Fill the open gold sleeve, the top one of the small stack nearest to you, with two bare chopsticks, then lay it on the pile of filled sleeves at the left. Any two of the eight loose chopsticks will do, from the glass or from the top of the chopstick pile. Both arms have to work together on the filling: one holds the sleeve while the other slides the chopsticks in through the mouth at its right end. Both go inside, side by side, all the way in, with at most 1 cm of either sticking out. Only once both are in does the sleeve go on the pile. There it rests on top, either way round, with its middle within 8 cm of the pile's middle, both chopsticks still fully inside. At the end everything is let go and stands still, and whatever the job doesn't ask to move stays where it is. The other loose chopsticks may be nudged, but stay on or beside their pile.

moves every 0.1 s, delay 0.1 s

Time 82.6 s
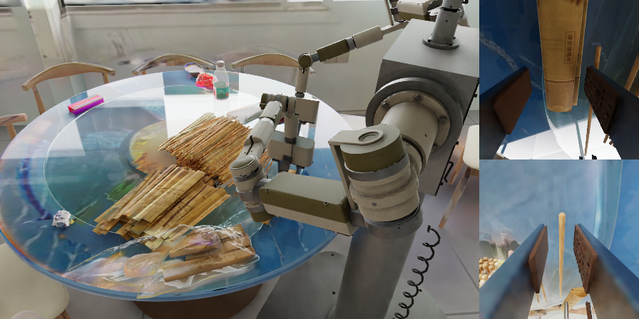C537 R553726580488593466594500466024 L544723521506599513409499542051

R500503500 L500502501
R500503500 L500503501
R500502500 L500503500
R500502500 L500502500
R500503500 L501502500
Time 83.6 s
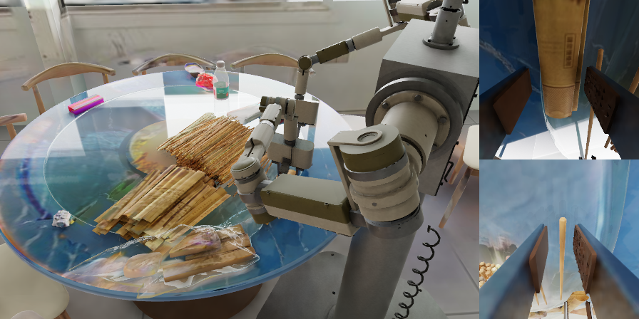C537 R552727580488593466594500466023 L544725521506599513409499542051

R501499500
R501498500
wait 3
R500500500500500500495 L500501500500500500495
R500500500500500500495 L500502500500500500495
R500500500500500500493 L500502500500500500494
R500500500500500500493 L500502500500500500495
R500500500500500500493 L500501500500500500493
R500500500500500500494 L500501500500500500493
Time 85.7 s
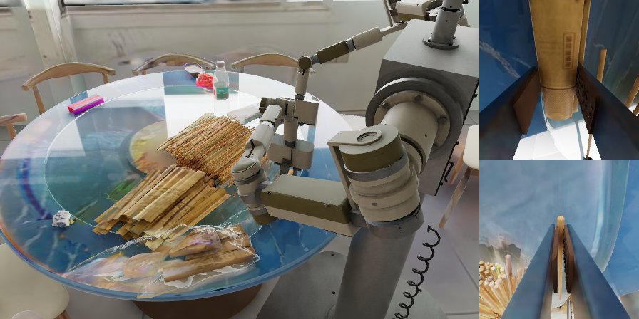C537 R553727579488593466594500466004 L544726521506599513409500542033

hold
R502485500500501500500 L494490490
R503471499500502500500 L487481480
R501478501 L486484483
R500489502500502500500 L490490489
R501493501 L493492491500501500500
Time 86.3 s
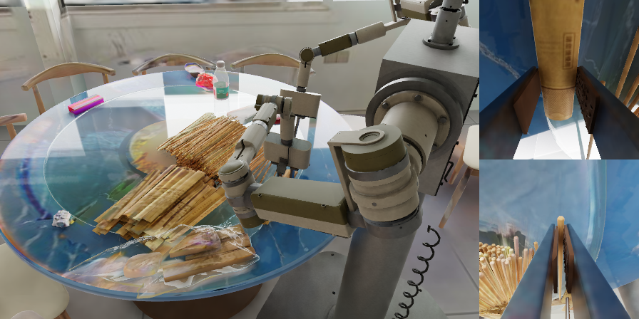C537 R553719579487593466593500464004 L540721515506599513410500543033

R501493500500502500500 L494492491
R501493500 L494492491
R500493500 L493491491
R500493500500502500500 L493491491
R501494501 L494493492500501501500
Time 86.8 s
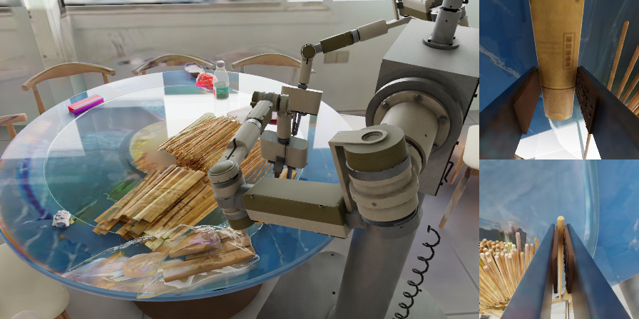C537 R554716579487593467592499462004 L537716510506599513410500544033

R506484499500503501500 L485482482
R510474496501505501500 L476470471500502500500
R509480497501504500500 L480480482
R506490498 L489493497
R505494497 L495496500
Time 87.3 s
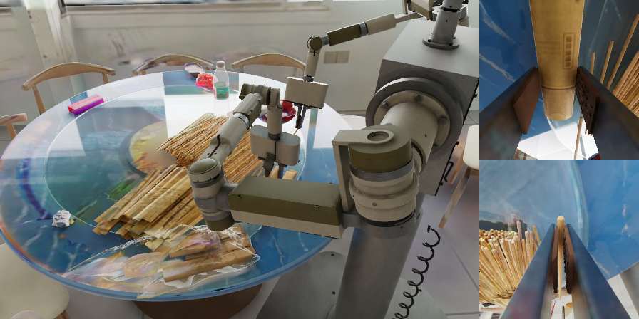C537 R557707578484593468590500456004 L529706502506599513411499546033

R505494498 L496497500
R504495499500501500500 L496497500
R503495498 L496497500
R503496498 L496498500
R503496499500501500500 L497498500
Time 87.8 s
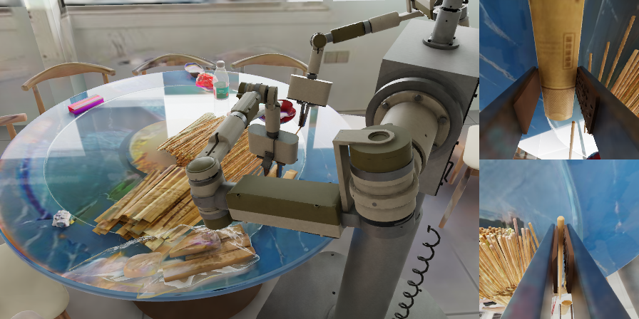C537 R560704576484593468590500455004 L528705501506599513411499546033

R503497499 L498498500
R503497499 L498498500
R502497499 L498498501
R502497499500501500500 L497499500
R502498499 L498499500
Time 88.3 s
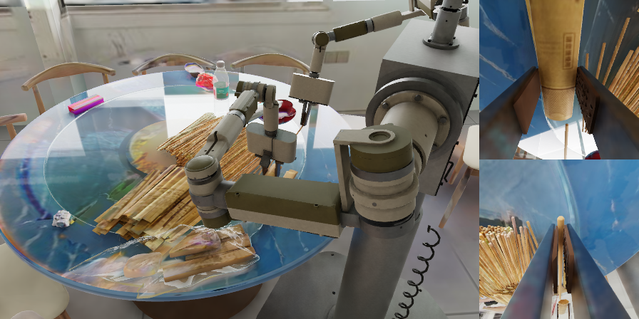C537 R561703576484593468589500454004 L527704502506599513411499546033

R502498499 L498499500
R502498499 L499499500
L499499500
R501499500 L498499500500501500500
R501498500 L498499500
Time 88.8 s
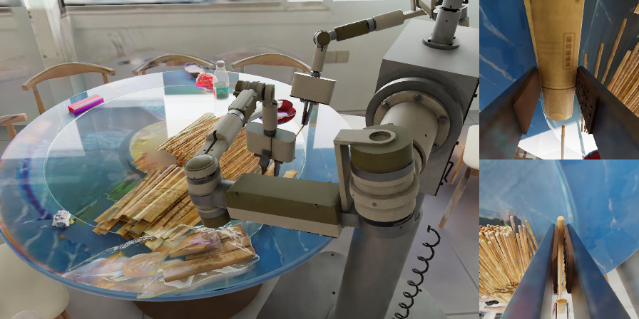C537 R562702575484593468589500454004 L526704502506599513411499546033

R501498499500501500500 L498499500
R502498499 L499499500
R502498500 L499499500
R501498500 L498499500
R501498499 L498499500
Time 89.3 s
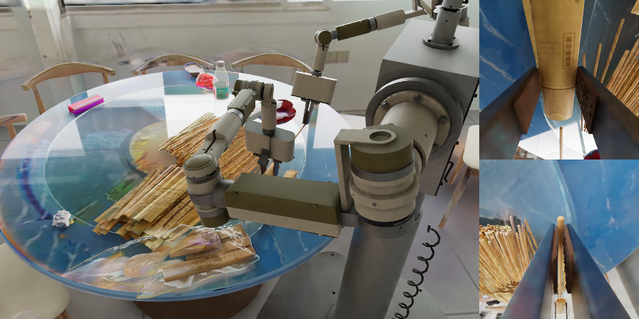C537 R563701575483593468588500453004 L525703502506599513412499547033

R501499499 L499498500
hold
hold
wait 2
R500499497
R500499492
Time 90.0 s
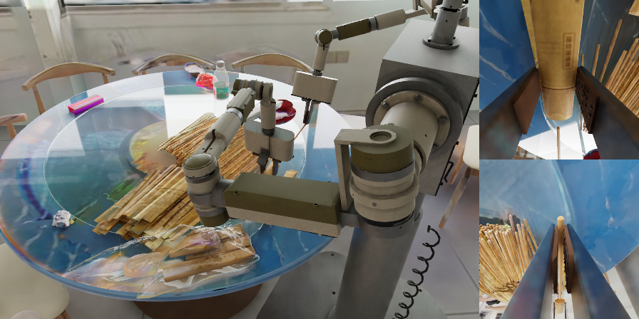C537 R563701574483593468588500453004 L525703502506599513412499547033

R499499492
R499500496
hold
hold
hold
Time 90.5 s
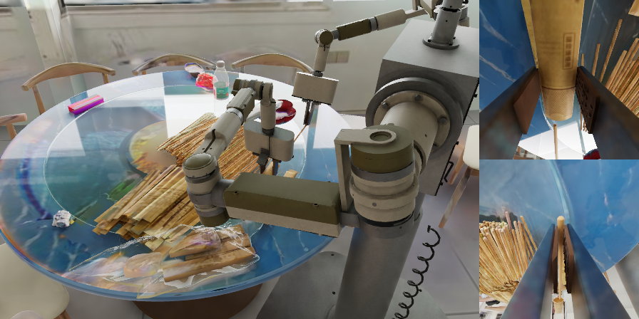C537 R563700572484593468588500453004 L525703502506599513412499547033

hold
R499499498
R498498496
R499499497
R499500497
R498500496
R498500496
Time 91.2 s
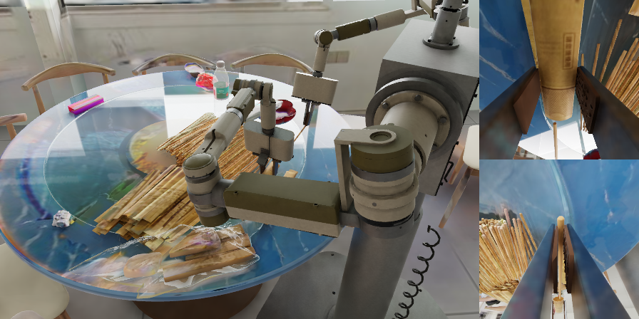C537 R563700571484593468588500453004 L525703502506599513412499547033

R498500497
R499500497
R499499497
R498500498
R498500498
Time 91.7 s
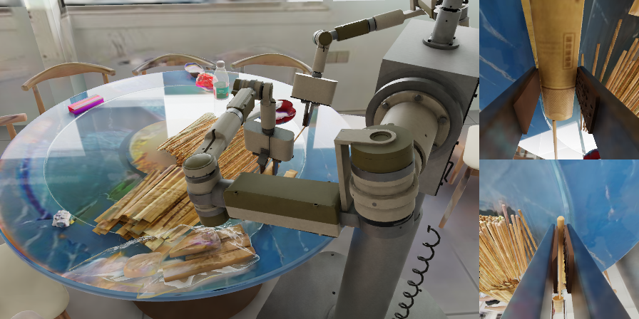C537 R562700569484593468588500453004 L525703502506599513412499547033

R499500498
R499500498
R499500498
R499500498
R499500498
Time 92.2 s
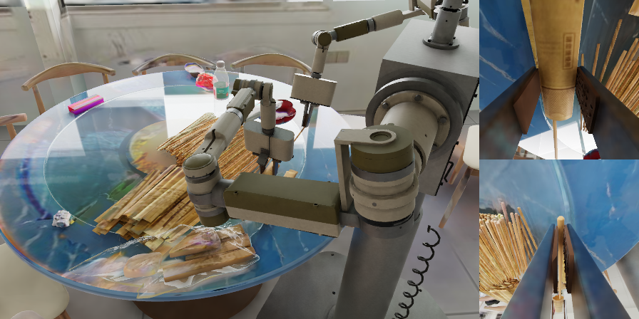C537 R561700568484593468588500453004 L525703502506599513412499547033

R499500498
R499500498
R499500498
R499500497
hold
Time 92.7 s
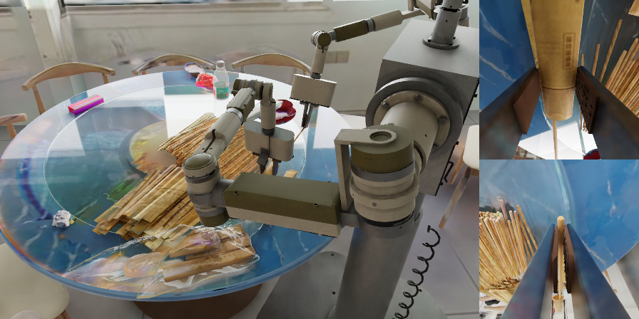C537 R561700567484593468588500453004 L525703502506599513412499547033

hold
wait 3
R497500495 L503501505
R494500490 L506500511
R493500487 L507500513
R494500487 L507500512
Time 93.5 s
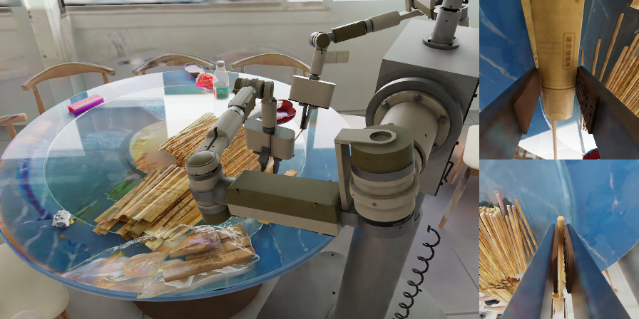C537 R559700564484593468588499453004 L526703504506599513411500546033

R494500488 L507500512
R493500488 L507500513
R496500492 L505500507
R496500492 L505500507
R494500490 L506500511
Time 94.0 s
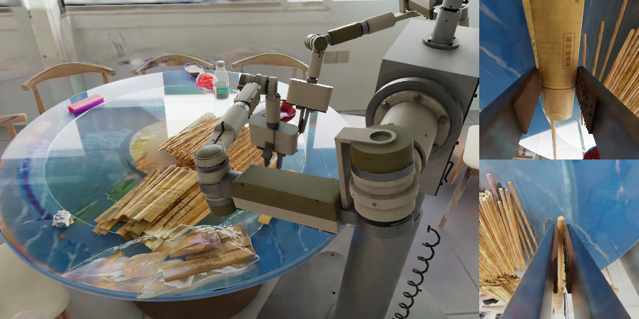C537 R556700558484593468588500453004 L529703510506599513411500547033

R493500488 L508500512
R493500487 L507500512
R493500487 L507500513
R494500488 L508499513
R497500493 L505499507
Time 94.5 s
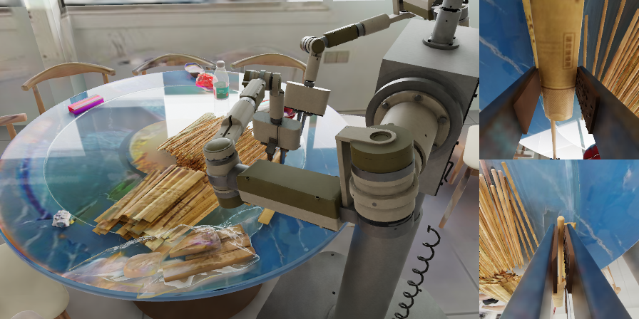C537 R553700552484594469588499453004 L532703516506599513411499547033

R496500493 L505500507
R494500489 L506500511
R493500487 L507500512
R493500487 L507500512
R493500488 L508500512
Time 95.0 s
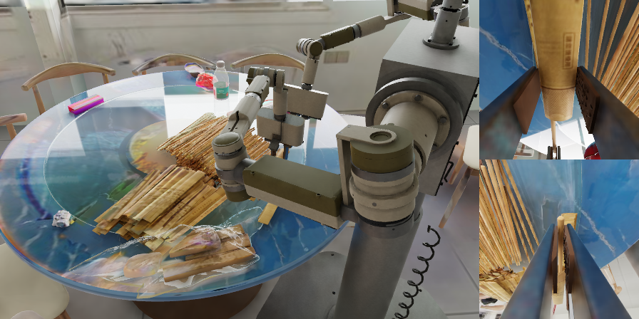C537 R550700547484594469588500453004 L535703522506599513412499547033

R494500488 L508500513
R496500492 L505500508
R498500496 L502500502
R498500496
R498500497500501500518
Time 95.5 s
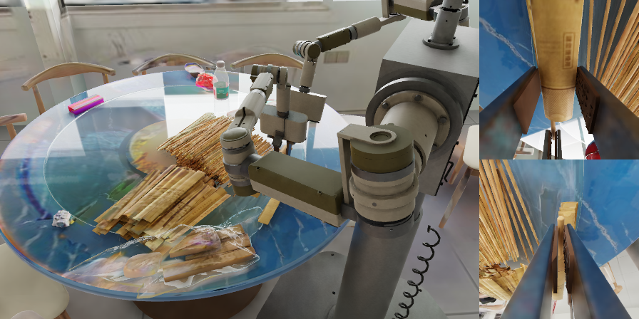C537 R548700542484594468588500453004 L538703526506599513412500547033

R499500499500500500518
R501500501500500500505
R501500502
R504500507
R506500512
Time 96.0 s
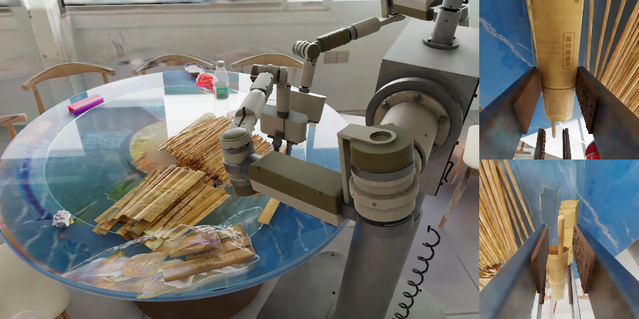C537 R547700542484593469588500453022 L538703526506599513412500547033

R506500513
R506500513
R507500513
R505500510
R504500508500500500495
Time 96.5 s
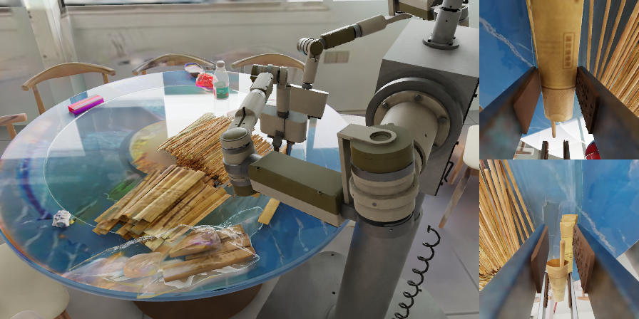C537 R551700549483594469588500453022 L538703526506599513412500547033

R504500508500500500495
R503503505500500500493
R501506501500500500493
R500507500500500500494
R500506500500500500495
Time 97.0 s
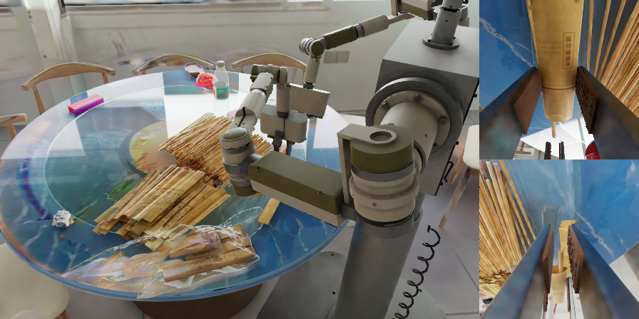C537 R552701551483593468588500452011 L538703526506599513412500547033

R501504500500499500495
R501503500500499500495
R497502495
R494501490
R493500487
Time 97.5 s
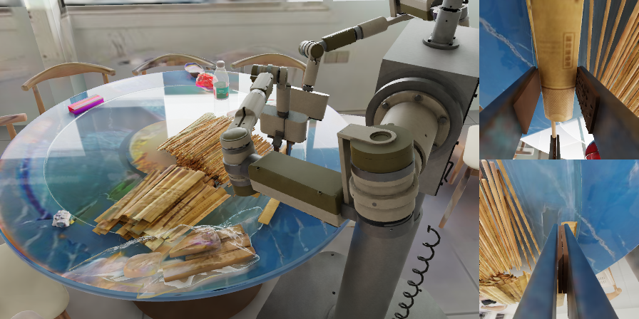C537 R551703550483593468588500453000 L538703526506599513412500547033

R493500487
R494500489
R496500492
R497500494
R497500496
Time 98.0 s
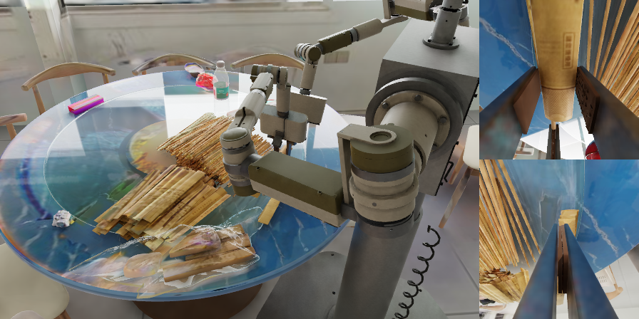C537 R549703544484593468588500453000 L538703526506599513412500547033

R498500497
R499500498
hold
R503489505500500500520 L493489487
R506477511500500500520 L486477475
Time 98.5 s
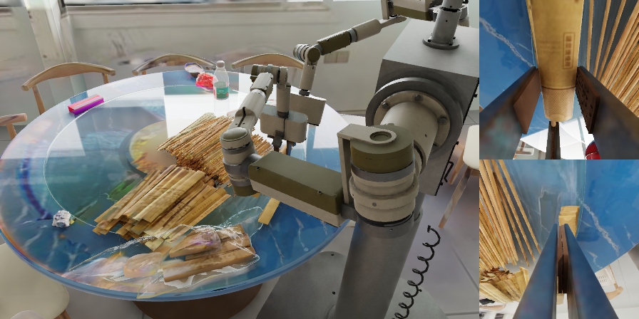C537 R548703543484593468588500453007 L538702524507599513412500547033

R506474515500500501506 L483474472
R506474515 L482474472
R507474515 L482474472
R506473515 L481474472
R503485509 L489485484
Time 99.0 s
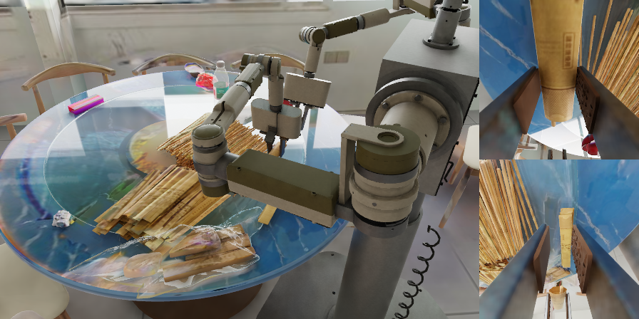C537 R552689550483593468588500453020 L530688510507599513412500547033

R500496503 L496497497
hold
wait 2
R493508499
R474528494501498500500
R457551484501495499500
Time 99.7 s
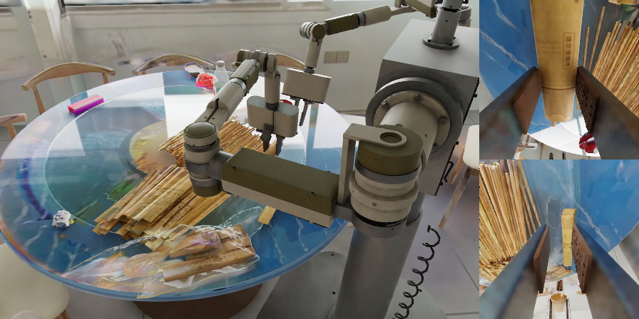C537 R549690552483593469588501453020 L527685507506599513412499547033

R450568470499493499500
R454574459499493499500
R466565456499494499500
R481542466499496500500
R494516484
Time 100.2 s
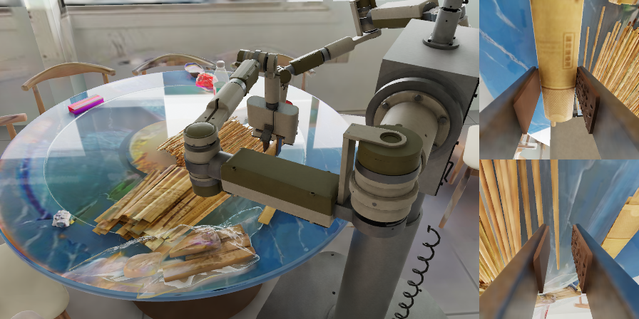C537 R527722535487593467593500463020 L527685507506599513412499547033

R500503497
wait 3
R500501500
R499502500
hold
R500502500
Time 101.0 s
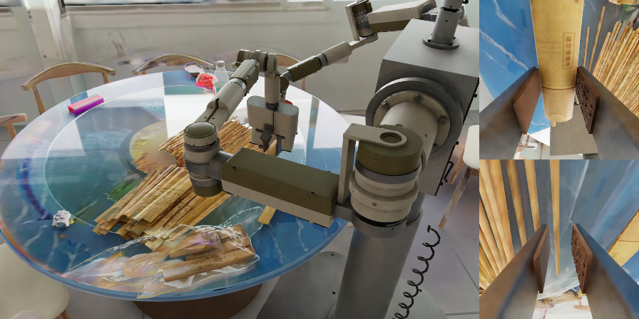C537 R526725534487593467593500463020 L527685507506599513412499547033

R500503500
R500503500
R500502500
R500502500
R500503500
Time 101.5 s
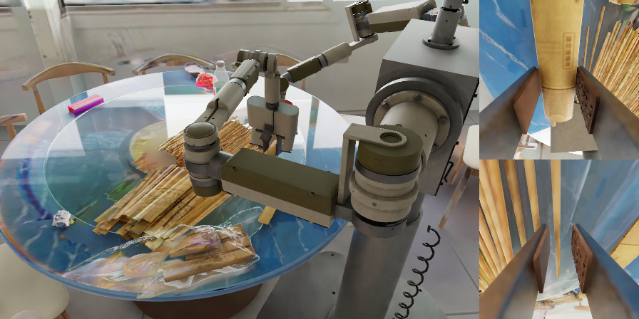C537 R526726534487593467593500463020 L527685507506599513412499547033

R500503500
R500502499
R500502500
R500503500
R500503500
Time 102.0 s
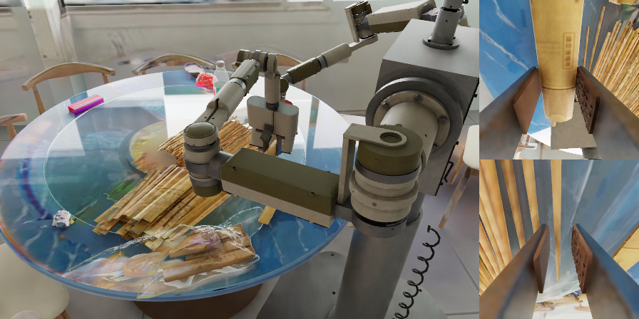C537 R526727534487593467593500463020 L527685507506599513412499547033

R501502500
R500500500
hold
R501500500
R501499500
R501498500
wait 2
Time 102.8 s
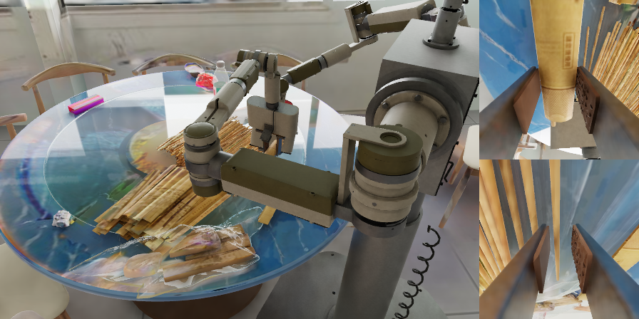C537 R526727534487593467593500463020 L527685507506599513412499547033

hold
R500500500500500500495
R500500500500500500495
R500500500500500500493
R500500500500500500493
R500500500500500500495
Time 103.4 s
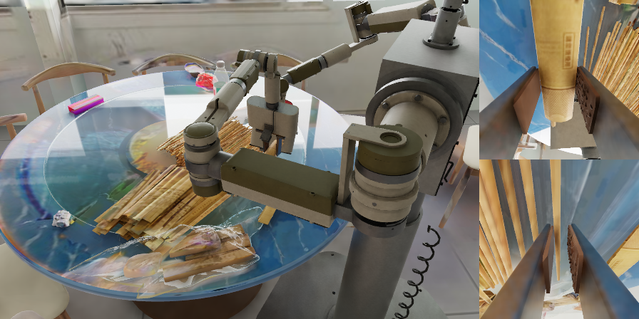C537 R526727534487593467593500463011 L527685507506599513412499547033

R500500500500500500495
R500500500500500500495
hold
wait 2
R500500500500500500506
hold
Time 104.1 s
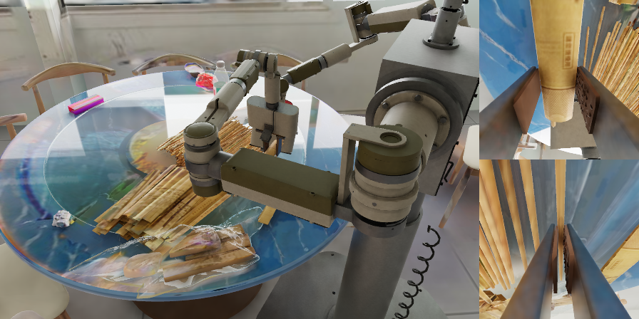C537 R526727534487593467593500463004 L527685507506599513412499547033

hold
hold
R506482504
R512464508
R515459513500503500500
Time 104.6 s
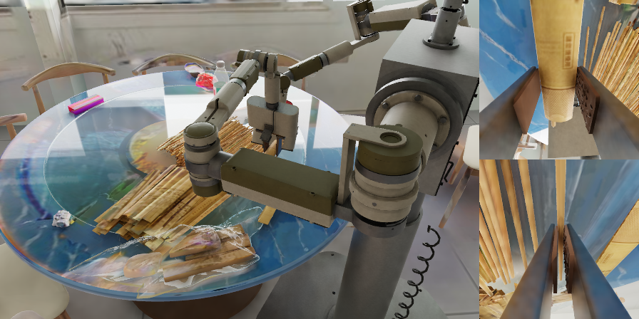C537 R528722535487593466593500464004 L527685507506599513412499547033

R519460515500504500500
R521460516501504501500
R522460516501504501500
R522460517500503500500
R521460517500504500500
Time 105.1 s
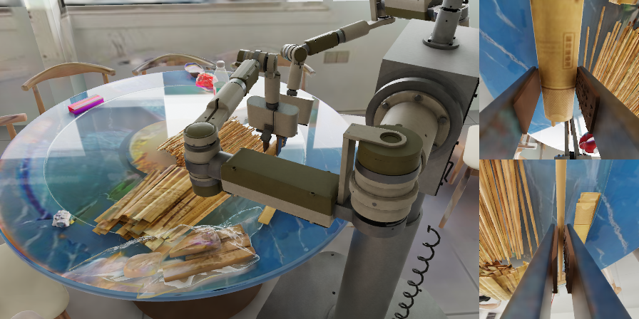C537 R539701542485593468591500458004 L527685507506599513412499547033

R520460516500504500500
R521460516500503501500
R511477510
R501494504
hold
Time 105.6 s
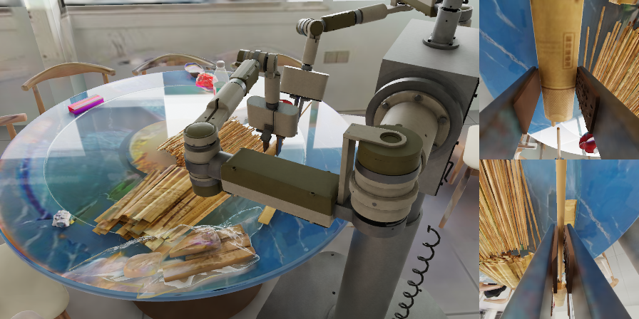C537 R549684548483593468588500453004 L527685507506599513412499547033

hold
R498499498
R494497496
R492496495
R496498497
hold
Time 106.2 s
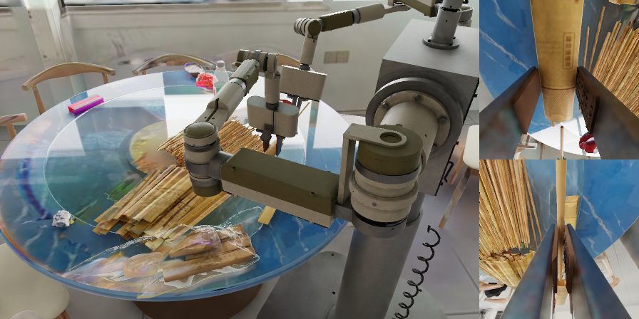C537 R546683547483593468588500453004 L527685507506599513412499547033

hold
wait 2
R499500498
R498499496
R497499494
R496500492
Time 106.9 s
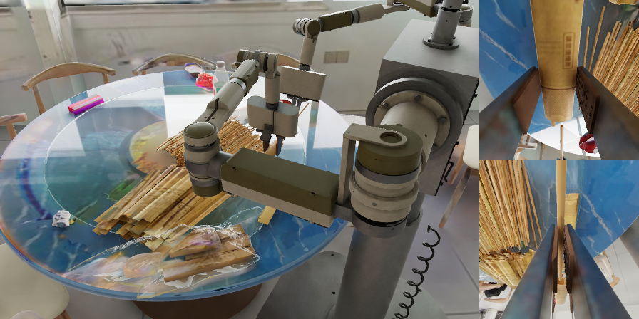C537 R546683546483593468588500453004 L527685507506599513412499547033

R495500491
R496500492
R497500494
R497500495
R497500495
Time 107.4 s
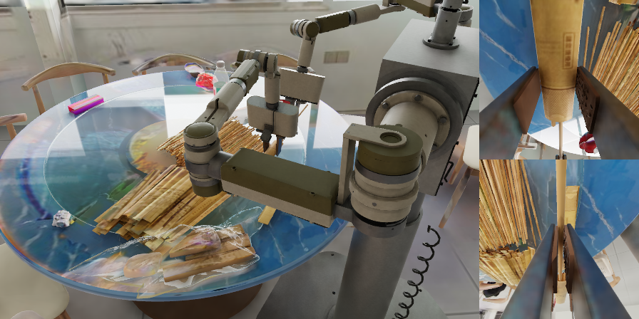C537 R544683542483593468588500453004 L527685507506599513412499547033

R497500495
R497500494 L501500503
R497500493 L503500505
R497500493 L504500506
R497500494 L503500506
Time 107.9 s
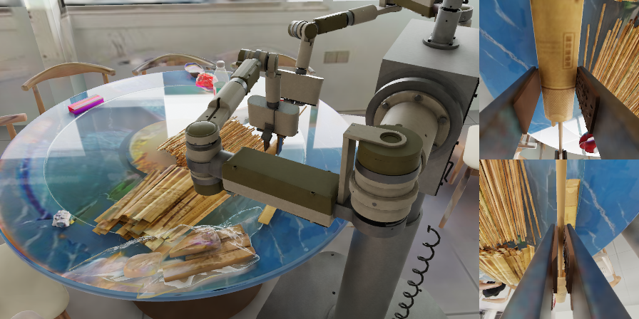C537 R543683539483593468588500453004 L528685509506599513412499547033

R497500495 L503500505
R497500495 L503500504
R498500496 L502500504
R498500496 L502500504
R498500496 L502500503
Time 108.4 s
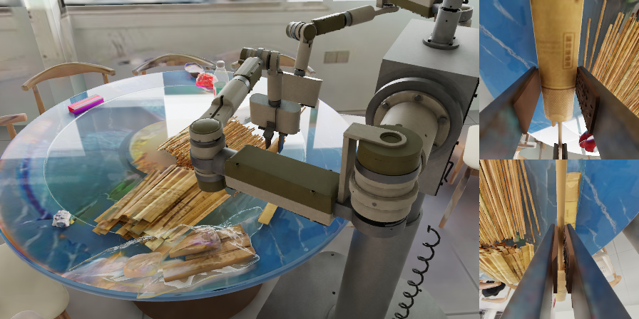C537 R541683536483593468588500453004 L529685511506599513411499546033

R499500497 L502500503
R499500498 L502500503
R499500498 L502500502
R498500497 L501500502
R498500497 L501500502
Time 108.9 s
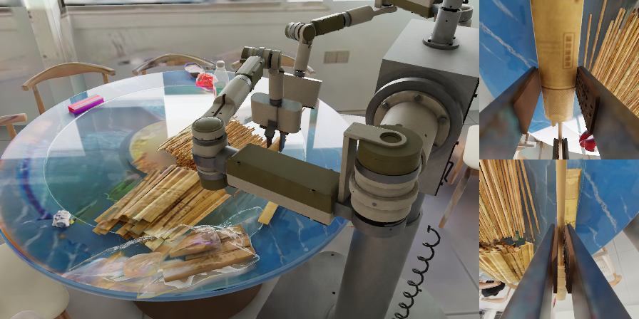C537 R541683535483593468588500453004 L530685513506599513411499546033

R499500498 L501500502
R499500498 L501500502
R499500498 L501500502
R499500498 L501500502
R499500498 L502500502
